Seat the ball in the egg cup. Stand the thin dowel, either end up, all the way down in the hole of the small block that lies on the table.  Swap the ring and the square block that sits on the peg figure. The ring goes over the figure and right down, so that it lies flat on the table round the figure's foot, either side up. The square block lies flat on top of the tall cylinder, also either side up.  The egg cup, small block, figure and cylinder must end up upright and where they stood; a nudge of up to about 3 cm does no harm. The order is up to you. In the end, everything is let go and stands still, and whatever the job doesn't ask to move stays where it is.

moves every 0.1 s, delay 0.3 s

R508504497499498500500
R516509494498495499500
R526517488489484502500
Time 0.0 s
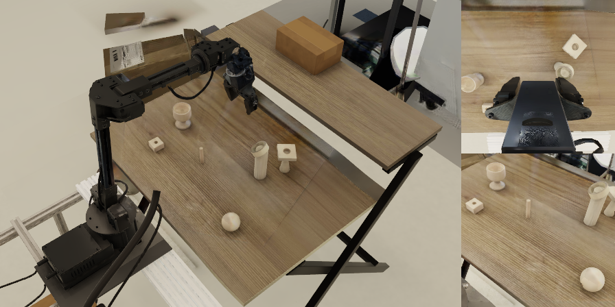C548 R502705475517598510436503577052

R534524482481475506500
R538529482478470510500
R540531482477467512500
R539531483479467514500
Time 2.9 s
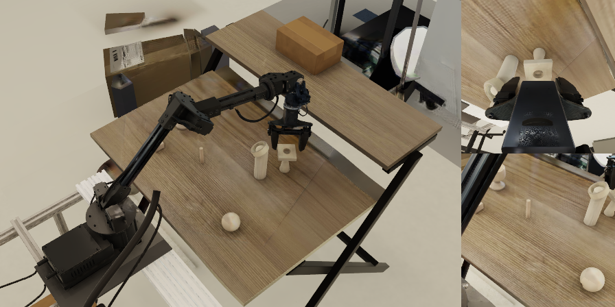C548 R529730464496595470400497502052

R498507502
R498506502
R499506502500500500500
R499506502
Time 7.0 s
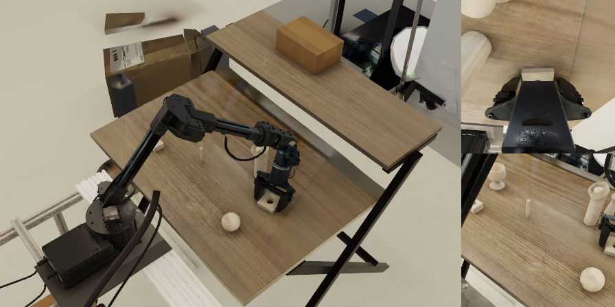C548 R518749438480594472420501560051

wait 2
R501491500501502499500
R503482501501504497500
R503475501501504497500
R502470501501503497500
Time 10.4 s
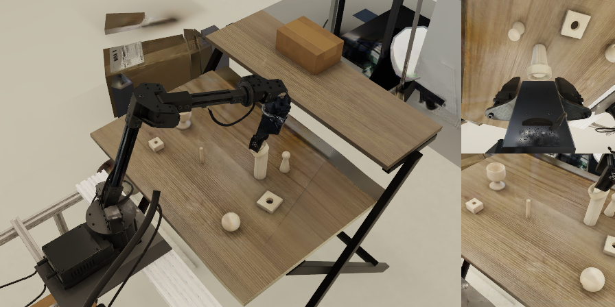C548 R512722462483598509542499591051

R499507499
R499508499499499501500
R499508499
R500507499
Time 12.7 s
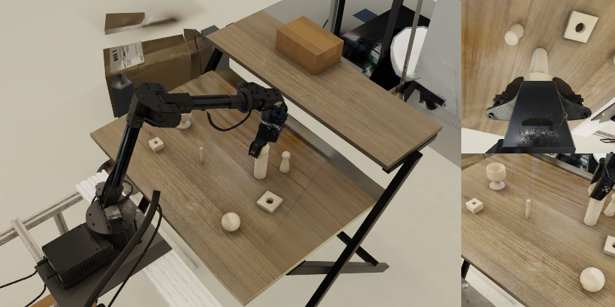C548 R511729463484598508542499591041

R509480504506507507490
R523483506512511514490
R537492506519516524490
R547508499520520535490
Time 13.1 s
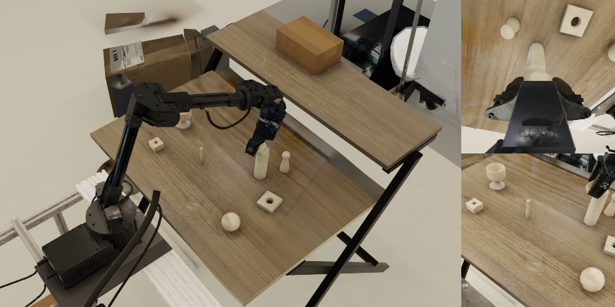C548 R510725463480598507542502591041

R539522495515514528490
R527533494512508521490
R513530497506506513490
R504522499501506507490
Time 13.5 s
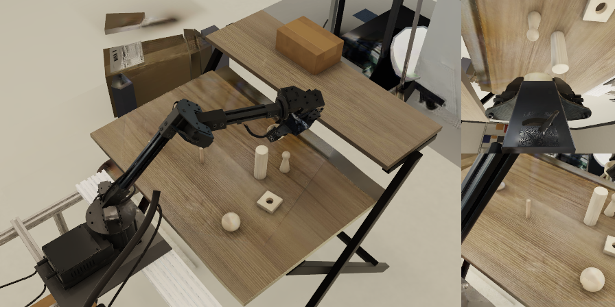C548 R524722467452579537558497581041

R501506500500504503490
R502498499
R502496499
R501495499
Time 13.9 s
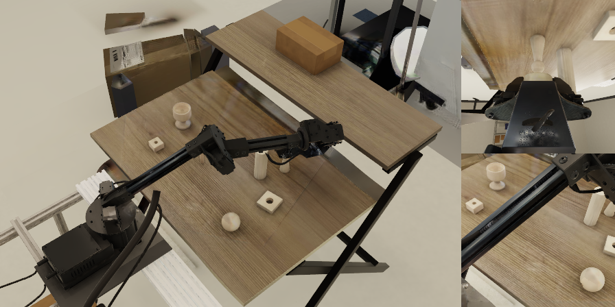C548 R527731467444571543562501579041

R501495499
R501494499
R501496498
R501497498
hold
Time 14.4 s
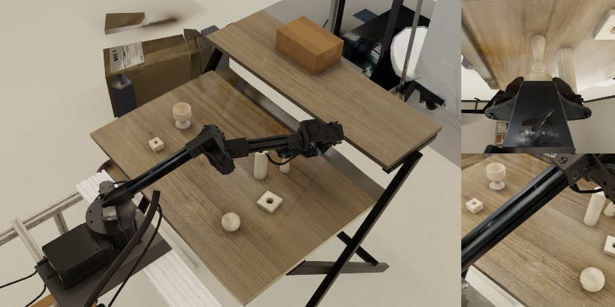C548 R527731467444571543562501578041

hold
hold
hold
R500503502501498497490
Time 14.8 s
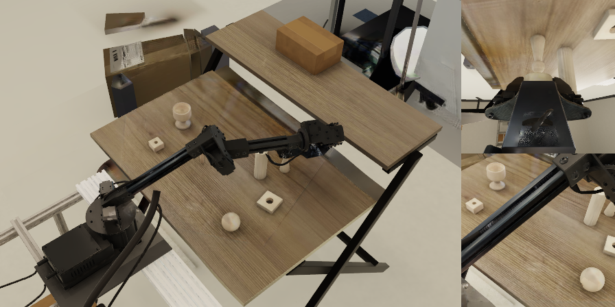C548 R527731467444571544563501578041

R499507504501495495490
R498515502500495497490
R497523501499497500490
R498524500
R498521500
R499520500
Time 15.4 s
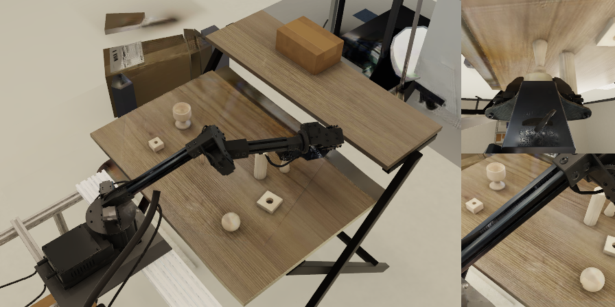C548 R528734467446571545562498578041

R498522500
R498522500
R498522500499499501490
R498517500
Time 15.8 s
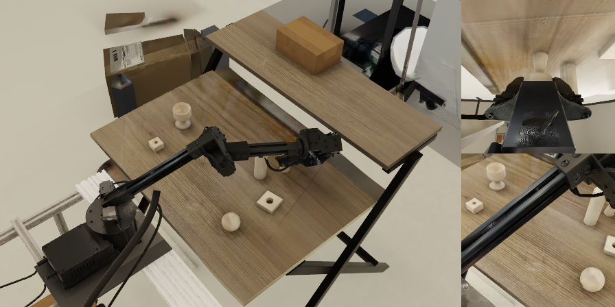C548 R528740467446571545563498578041

R498513500
R498507500
R499505500
R499504500500498499514
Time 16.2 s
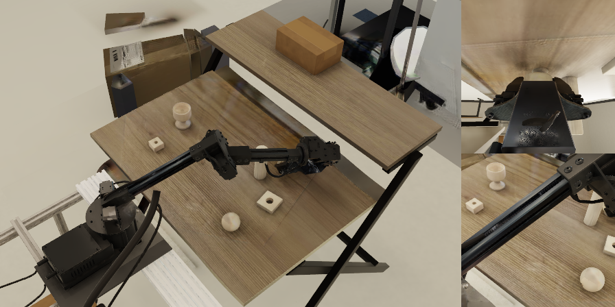C548 R528746467446571545564499577041

R499503500500498499512
R499503501500498499510
R498504501
R498503500
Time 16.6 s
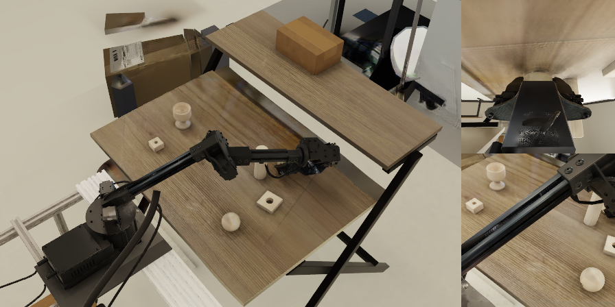C548 R528746467446571545564499577049

hold
hold
hold
hold
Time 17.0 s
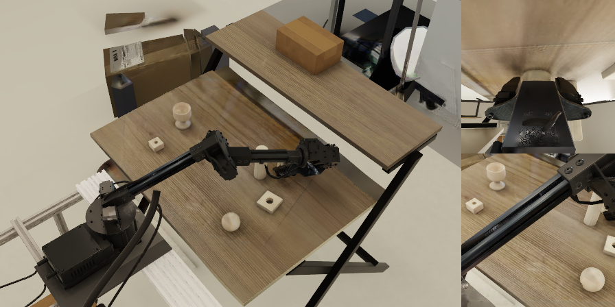C548 R528747467446571545563499578050

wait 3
R503495496499502501500
R506490491498504502500
R509483489499501500500
R509478490500498498500
R512467485503491487500
R513458482506483479500
R506465478507473474500
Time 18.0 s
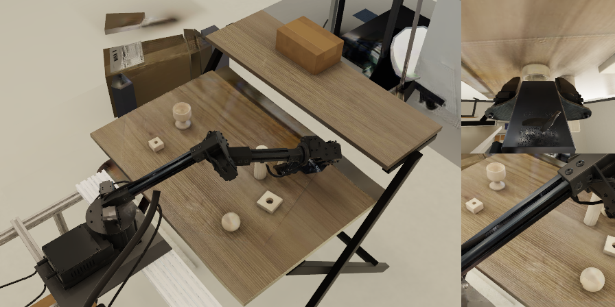C548 R528743466444571543560499580051

R502469476506468469500
R492479474503467471500
R485490472501465473500
R480496475499463476500
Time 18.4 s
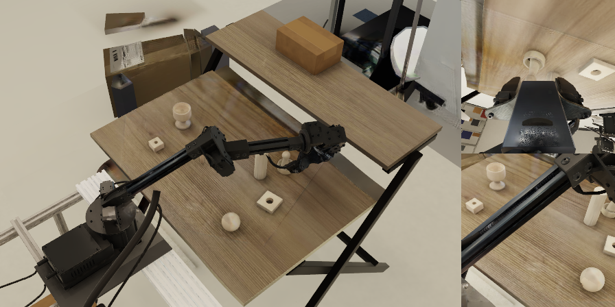C548 R531733459456583533528478593051

R479500480498462477500
R480506479495460479500
R481509477492460481500
R484517484494471486500
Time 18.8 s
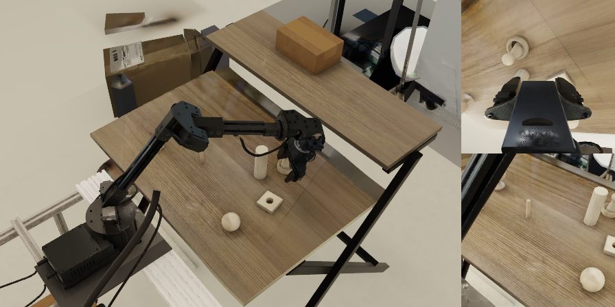C548 R525733448481597515458478588051

R486524488496481491500
R491523493497491497500
R494520497498498501500
R499511500
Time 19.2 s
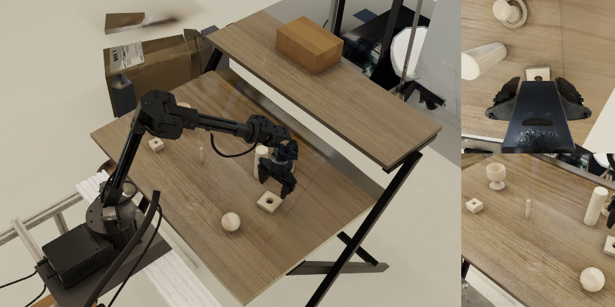C548 R520740441498600502423497564051

R499504500
hold
hold
hold
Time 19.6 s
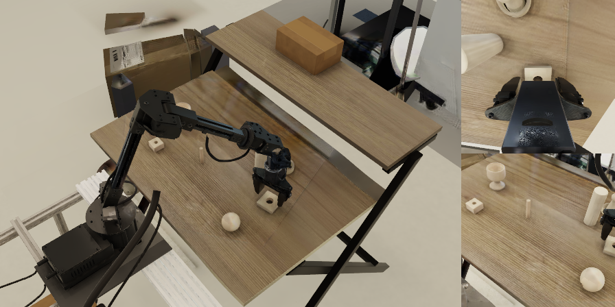C548 R519744440501600500420501560051

hold
R499503502501501501500
R499505503
R499505504502501501500
R498506502
R499506501
R499505501
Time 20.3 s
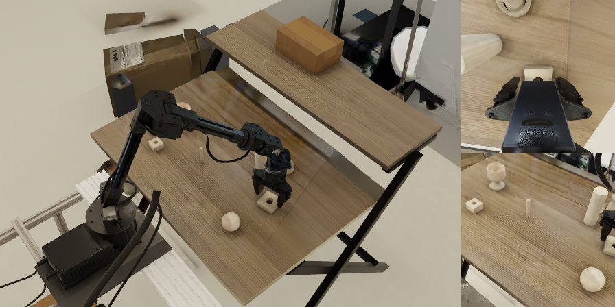C548 R519746440500600500420500560051

R500506501
R499507501
R499505501
R499504502
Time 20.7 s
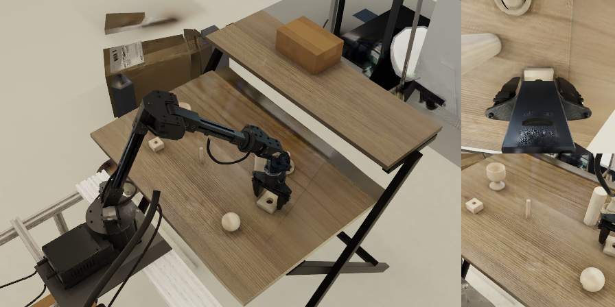C548 R519747440500600500420500560051

R500503502
R499502501501501501460
R500501501501501500460
R500500502501500500460
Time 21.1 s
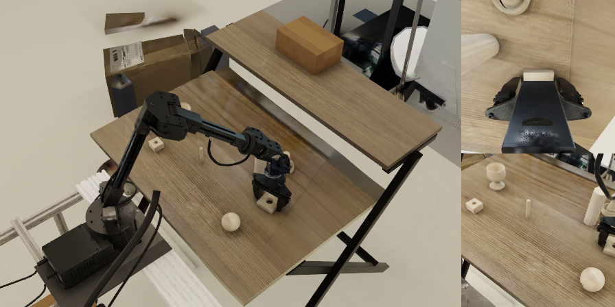C548 R519750440500600500420500560051

R499500502501500500460
R500500501501501500460
hold
hold
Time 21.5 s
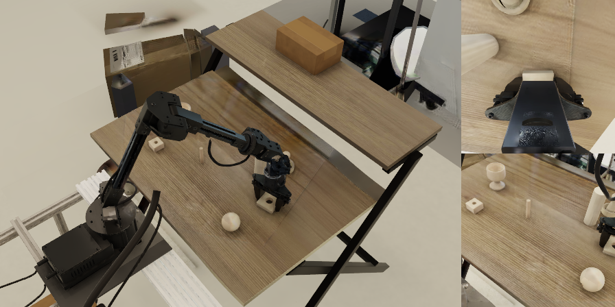C548 R519750440500600500420500560043

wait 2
R502488502501498499490
R504477504501497498490
R504461504500496498490
R501452504500495499490
R502442510501494497490
R500438515501494497490
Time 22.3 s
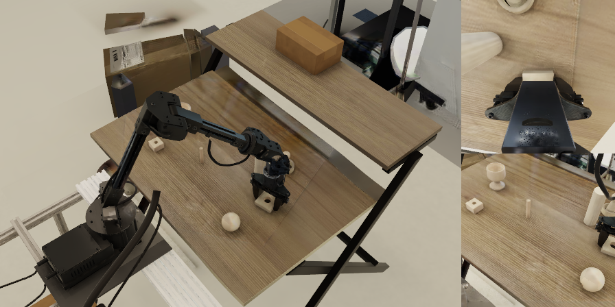C548 R516747440495600500419496558043

R497451525500493497490
R494464532500493497490
R491481537500494500490
R491493538499495501490
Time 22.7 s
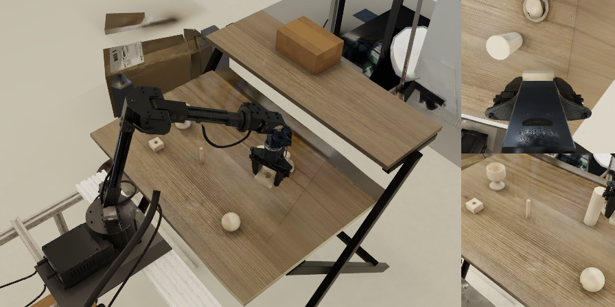C548 R517728444496600501415496553043

R493504529499495500490
R495509519499496499490
R498513508
R500512501
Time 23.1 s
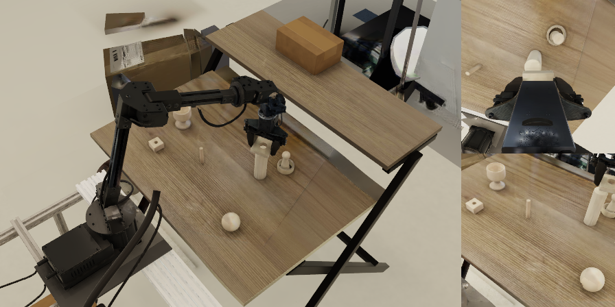C548 R513721459498600502409498542043

R501506498
R500501498
hold
hold
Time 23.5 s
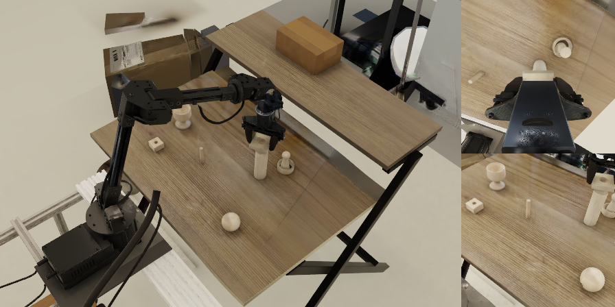C548 R513724462499600502409498541043

hold
hold
R502501497497500500490
R502502496495498500490
R502505497496498499490
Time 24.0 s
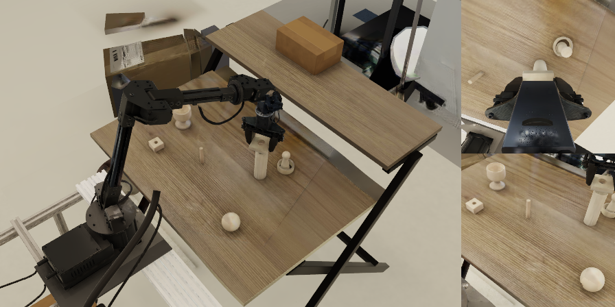C548 R513724462499600502409498541043

R500507498
R499506499
R500505499
R500503499
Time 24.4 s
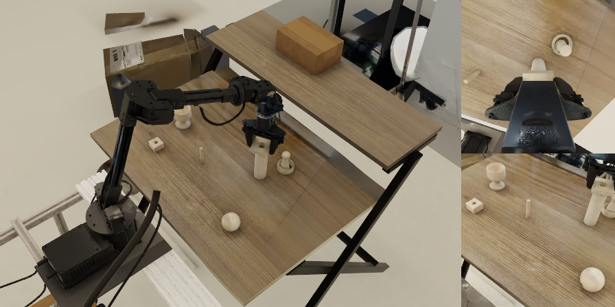C548 R514726461499600499409499541043

R501501499499500500514
R501501500499500500509
R500501499499499500508
hold
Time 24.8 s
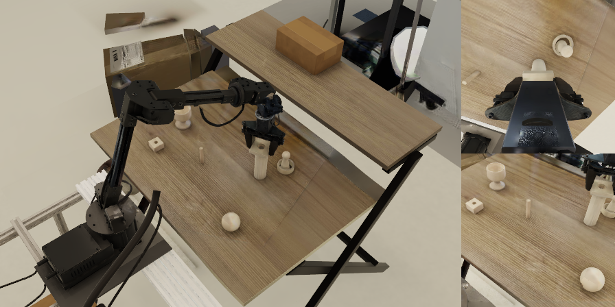C548 R514727461499600499409500540043

hold
hold
hold
hold
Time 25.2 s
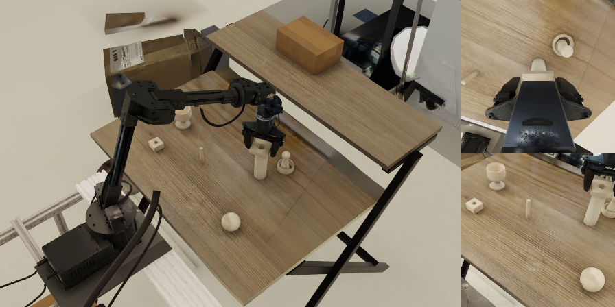C548 R514728461499600498408500540051

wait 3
R501492501501499499500
R502483501501497498500
R501481501
R499484500
R496488485501500499500
R493492469501502499500
R484497458502505499500
R479504449504507499500
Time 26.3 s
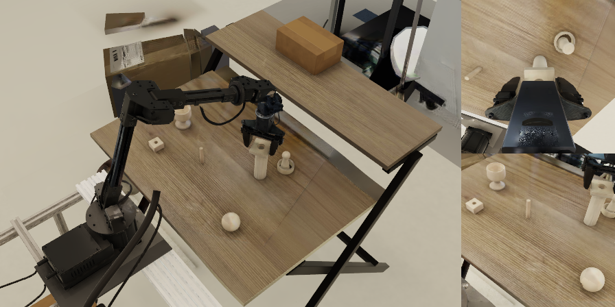C548 R513724461498600498408499538051

R475506445504507499500
R476507445503507498500
R478512449502507499500
R480516454502507499500
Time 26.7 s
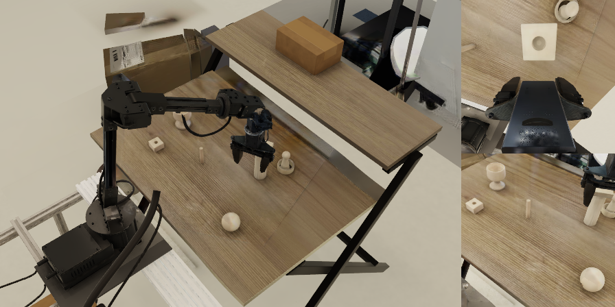C548 R506726445498600498409499542051

R486521470501505500500
R490525482501504501500
R495520492
R498515496
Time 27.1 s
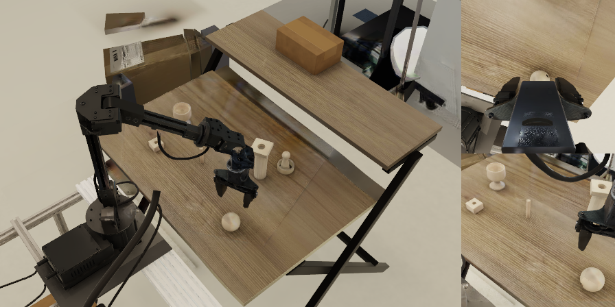C548 R497732427499600500412499547051

R500508498
R499504499
R499501500
hold
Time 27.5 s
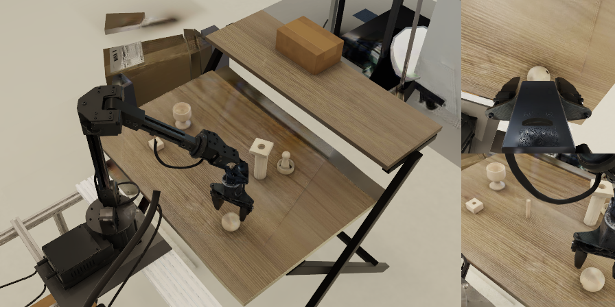C548 R496737423501600500412501548051

R499504499
R500506499501502500500
R499507499
R499507499
R499508499
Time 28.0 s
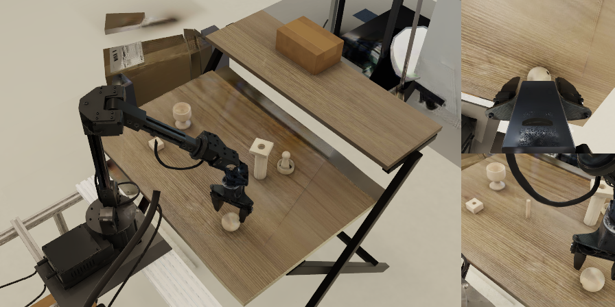C548 R496739423501600500413500549051

R499508499
R499508499
R499508499
R499507499
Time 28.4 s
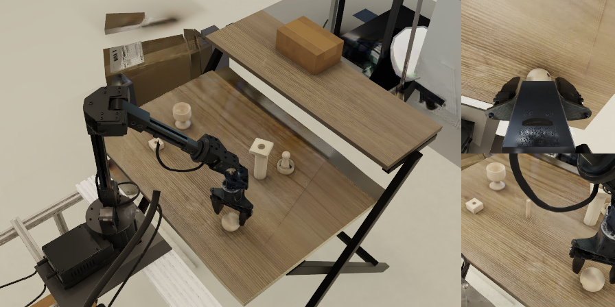C548 R496742423500600500413500549051

R499507499
R499508499
R499508499
R499506499
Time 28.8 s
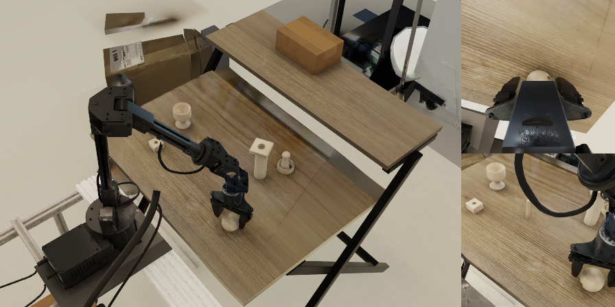C548 R496744423500600500413500549051

R499504499
R499502499501502501460
R500501499501502500460
R499501499500501500461
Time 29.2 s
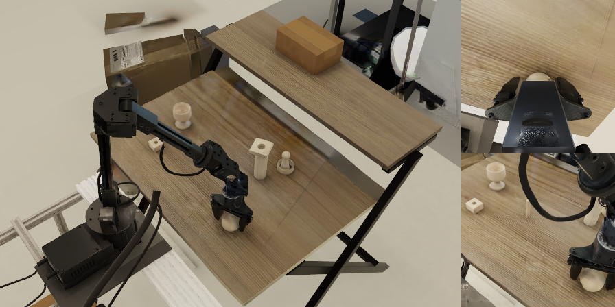C548 R496746423500600500413500549051

R500501499500501500461
R500501499500501500461
hold
hold
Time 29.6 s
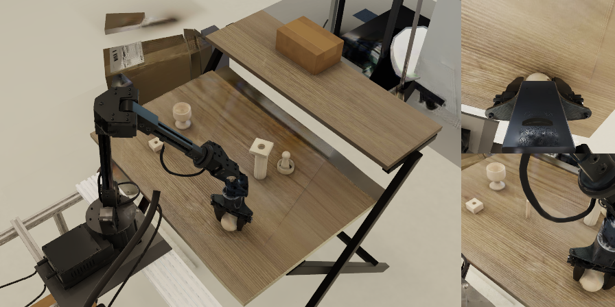C548 R496746423500600500413500550040

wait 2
R501489504500501499490
R503478508501502498490
R495475520499498499490
R487477530498495499490
R484477548499487498490
R483477561500481497490
R479478566500477497490
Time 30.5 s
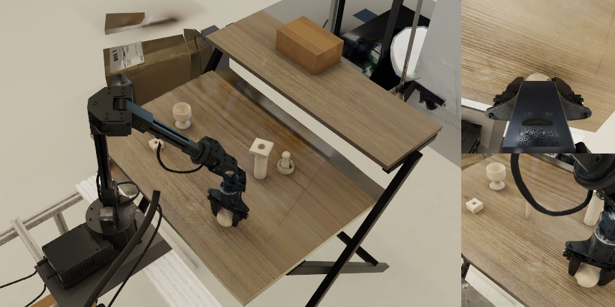C548 R493742428497600500415497552040

R477479567500475497490
R475482567499475499490
R474485566498476500490
R473486565499475499490
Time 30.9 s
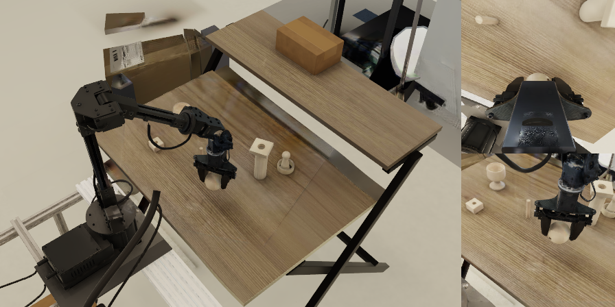C548 R485735451498600499404498529040

R472486566499474499490
R472486564499477500490
R471487566500479500490
R472493559500483500490
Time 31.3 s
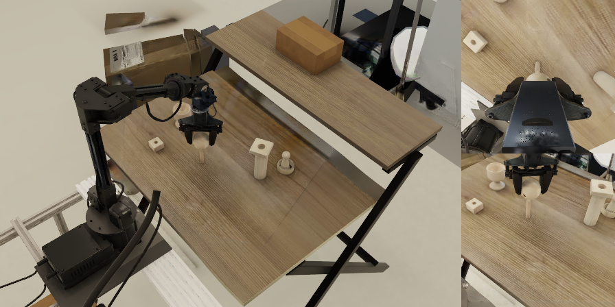C548 R476728476499600499400499498040

R474498554500487499490
R481508539500492499490
R488516528500494499490
R493517511499497500490
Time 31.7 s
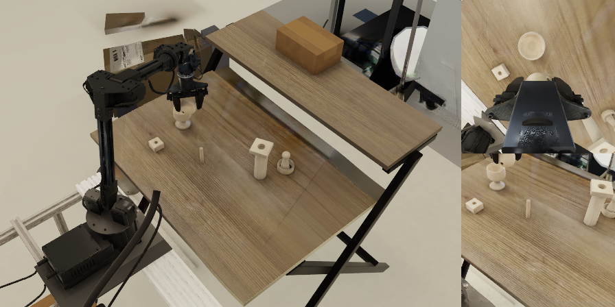C548 R468725496499600500403499477040

R496515502498499500490
R496506499
R497500501
R497499502
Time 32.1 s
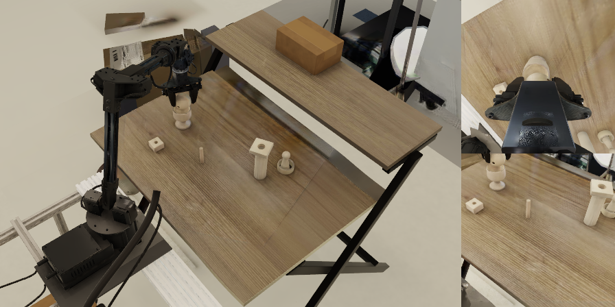C548 R465730505499600500404499471040

R497498502
R497498502
R497498501
R498498501
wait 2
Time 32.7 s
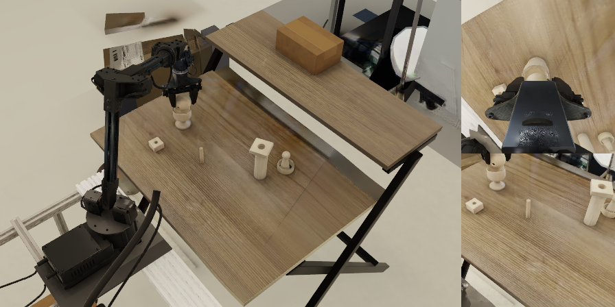C548 R465731505499600499404499471040

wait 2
R499501500502500499490
R499503499
R499505499
R499506499
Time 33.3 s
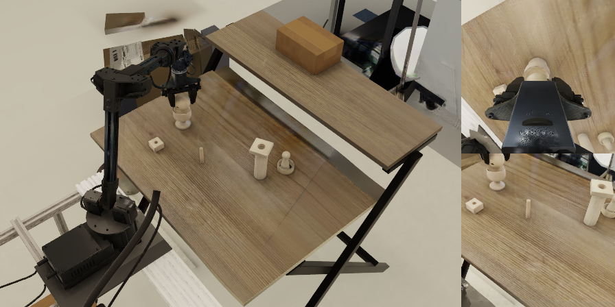C548 R464732506500600500404500471040

R500508499
R500508499499500501490
R500506499
R500504499
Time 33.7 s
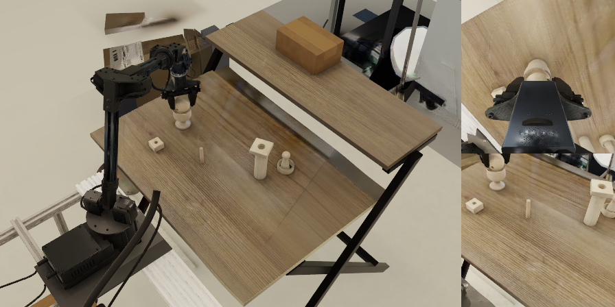C548 R464734505500600501404500471040

R500504500
R500503500500500500514
R500503499500500500513
R500502499499500501511
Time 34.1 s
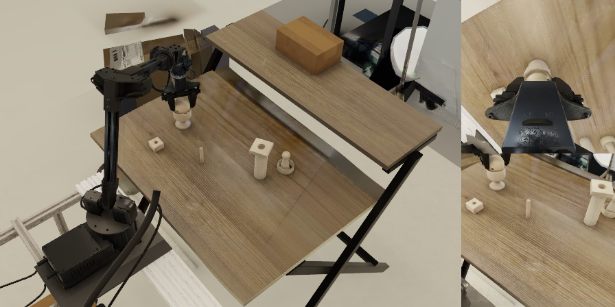C548 R464735505500600501404500471040

R500502499
hold
hold
hold
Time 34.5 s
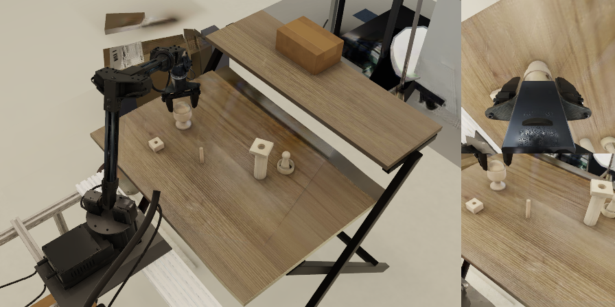C548 R464735505500600501404500471051

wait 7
R500492501501498499500
R501483502502496499500
R505481494501499500478
R509482487500502500478
R513484474502505500487
R518487464504508501493
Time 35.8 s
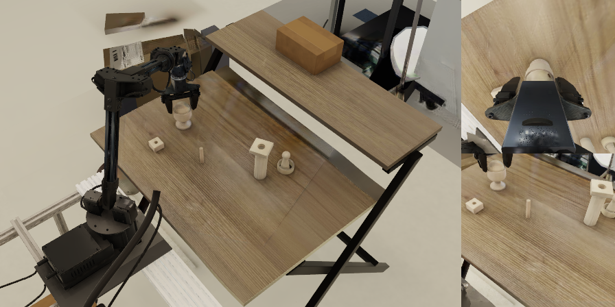C548 R464735504499600498405498470046

R523491451502511500493
R525492446502513499493
R523495450502511499490
R521497456502510499490
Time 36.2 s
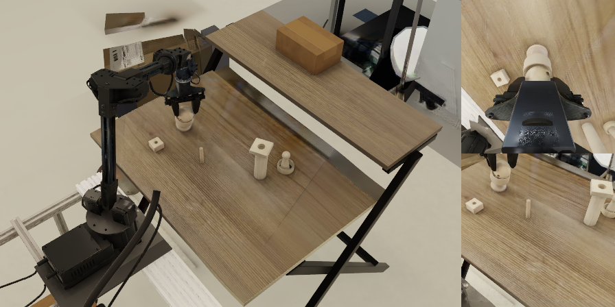C548 R468731494498600498403498476037

R514504469502507499490
R508509479501505499490
R503513490500502500490
R501514496500501501490
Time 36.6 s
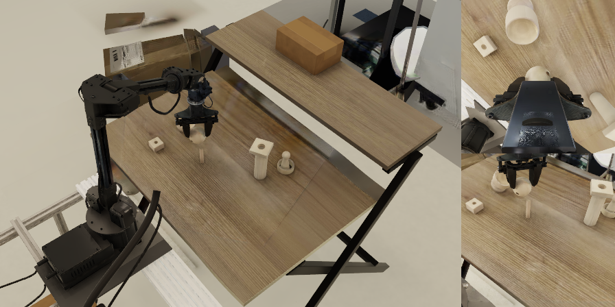C548 R477731474499600499400499490036

R501508499
R501501499
hold
hold
